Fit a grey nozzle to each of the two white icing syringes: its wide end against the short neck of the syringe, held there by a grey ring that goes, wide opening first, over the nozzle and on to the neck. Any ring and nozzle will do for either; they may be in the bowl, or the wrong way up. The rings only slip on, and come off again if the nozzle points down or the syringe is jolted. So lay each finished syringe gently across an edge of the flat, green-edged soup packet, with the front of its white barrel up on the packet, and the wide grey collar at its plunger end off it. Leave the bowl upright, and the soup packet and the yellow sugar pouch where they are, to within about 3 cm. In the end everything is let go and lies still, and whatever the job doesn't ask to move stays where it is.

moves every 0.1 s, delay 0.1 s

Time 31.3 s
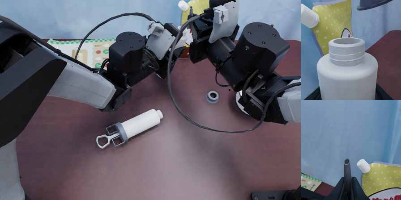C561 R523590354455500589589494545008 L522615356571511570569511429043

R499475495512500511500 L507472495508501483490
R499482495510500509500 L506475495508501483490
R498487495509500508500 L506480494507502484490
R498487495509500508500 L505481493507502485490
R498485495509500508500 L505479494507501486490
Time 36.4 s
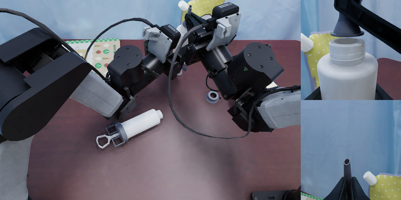C561 R522588352456483588589499545008 L525607353573489567568501427043

hold
R500502500
R499503500
R499503500
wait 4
R500499500500500500516
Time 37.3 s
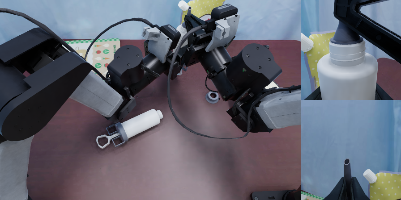C561 R522589352456483588590499545008 L525607353573489567568501427043

R500499500500500500516
R500499500500500500510
hold
hold
hold
R507503487497500499512
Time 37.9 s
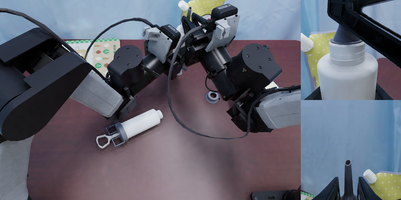C561 R522589351456483588590499545025 L525607353573489567568501427043

R513506474494500499512
R513505475495500499507
R513508482490501499513
R513519489482502496513
R516531489475502494507
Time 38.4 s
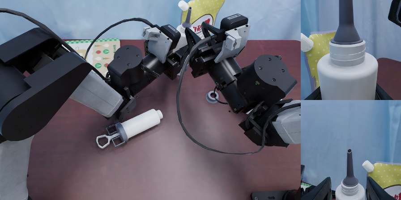C561 R526591343456491589589501545046 L525607353573489567568501427043

R517536488472503493500
R518546489470504491500
R519552488468505489500
R520551487468506490500
R522545486470507491500
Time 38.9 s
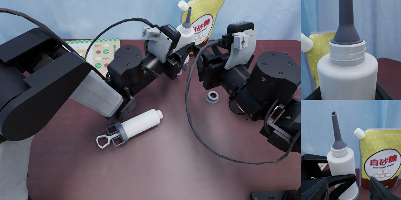C561 R533602338460522589591507540046 L525607353573489567568501427043

R522539486471508492500
R523537486472509492500
R523536486473510492500
R523535486473511491500
R524534488474513491500
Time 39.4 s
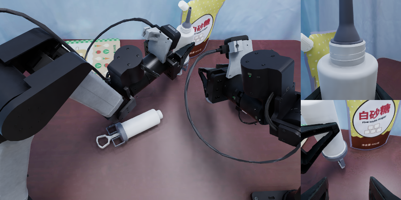C561 R539615333470553579595509530046 L525607353573489567568501427043

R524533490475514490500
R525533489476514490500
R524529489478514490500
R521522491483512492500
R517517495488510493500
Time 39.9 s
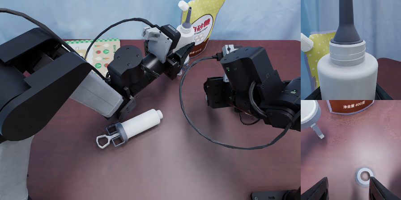C561 R544627329487576564599504516046 L525607353573489567568501427043

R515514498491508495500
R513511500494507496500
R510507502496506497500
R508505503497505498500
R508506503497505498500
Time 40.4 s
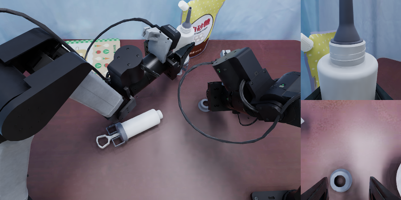C561 R547632328493581558599501510046 L525607353573489567568501427043

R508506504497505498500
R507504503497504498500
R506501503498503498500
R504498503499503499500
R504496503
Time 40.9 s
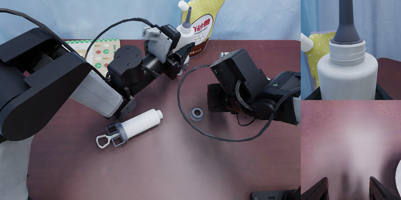C561 R548635328496583556600499508046 L525607353573489567568501427043

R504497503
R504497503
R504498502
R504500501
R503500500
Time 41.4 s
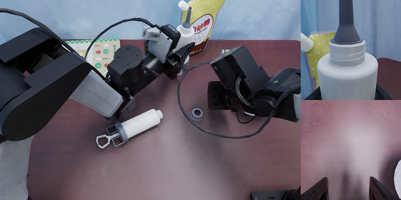C561 R549634329497583556600499506046 L525607353573489567568501427043

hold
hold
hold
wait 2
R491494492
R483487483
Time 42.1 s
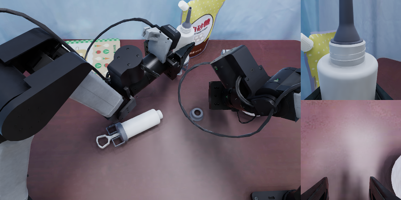C561 R549634329499583556600498505046 L525607353573489567568501427043

R484488484
R485492481
R490498480
R489499479
R488498481
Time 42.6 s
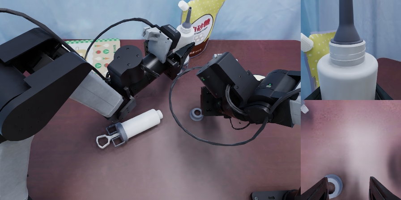C561 R542632321498583555600498507046 L525607353573489567568501427043

R492497487
R495500490
R496503492
R496506493
R496507493
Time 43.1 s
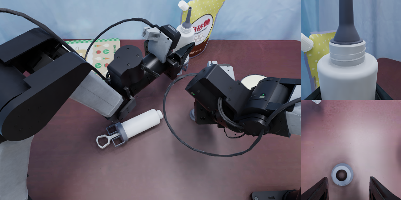C561 R539632318498583556600499505046 L525607353573489567568501427043

R496507493
R495507493
R497505495
R499504496
R500502498
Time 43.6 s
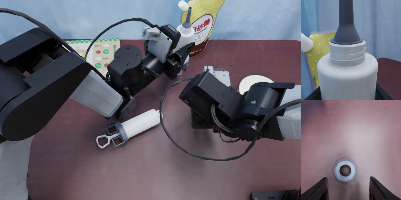C561 R537633316499583556600498505046 L525607353573489567568501427043

R500502498
R500502498
R499502498
R500502498
R501503498
R502503498
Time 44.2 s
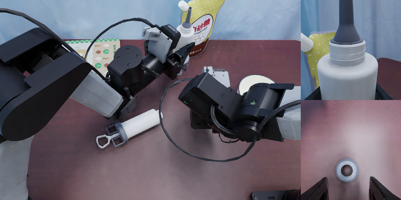C561 R537633316498583556600499505046 L525607353573489567568501427043

R501502499
hold
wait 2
R499509503
R498516506
R498521507
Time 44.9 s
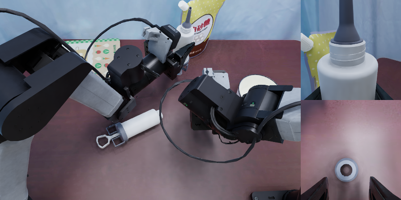C561 R537636316499583556600498505046 L525607353573489567568501427043

R498514506
R497510507
R497508508
R499510507
R500511506
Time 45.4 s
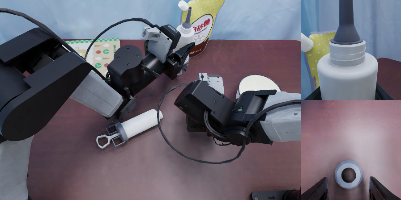C561 R536641318499583556600498505046 L525607353573489567568501427043

R499510505
R498510505
R499510505
R500507504
R500505503
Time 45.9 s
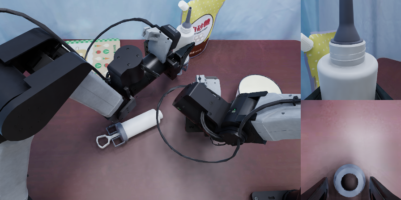C561 R536644319499582557600498505046 L525607353573489567568501427043

R500502502
R500502501
R501503501
R501503501
R501503500
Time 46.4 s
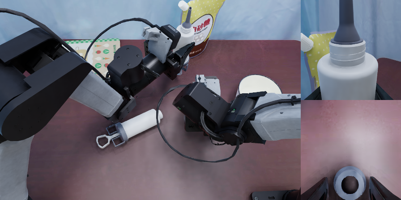C561 R536644320499582557600498505046 L525607353573489567568501427043

R500502499
R499501499
hold
hold
hold
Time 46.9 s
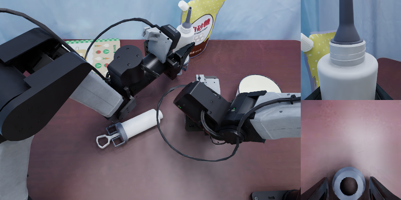C561 R536645319498583556600498506046 L525607353573489567568501427043

R500500500500501500472
R500500500500501500472
R500500500500501500484
R500500500500501500488
R500500500500501500488
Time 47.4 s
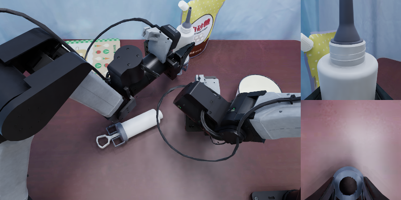C561 R536645319498583556600498506031 L525607353573489567568501427043

R500500500500501500488
R498481504500500500490
R495463507499499500490
R493443514498497501490
R493431517497495503490
R499428515496492501490
R505432510494490499490
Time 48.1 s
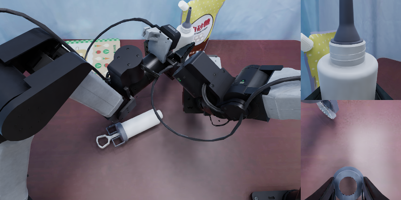C561 R532625327494583556600503506031 L525607353573489567568501427043

R508434505493488498490
R510434503493487499490
R507432503494486500490
R505431503495485501490
R497434507496484501490
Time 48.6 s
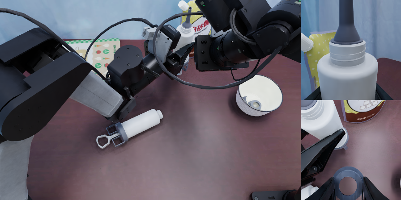C561 R533597335486584553599507515031 L525607353573489567568501427043

R490443512495483501490
R480457519495482500490
R475464524495481501490
R479479518496484501490
R487490510497488500490
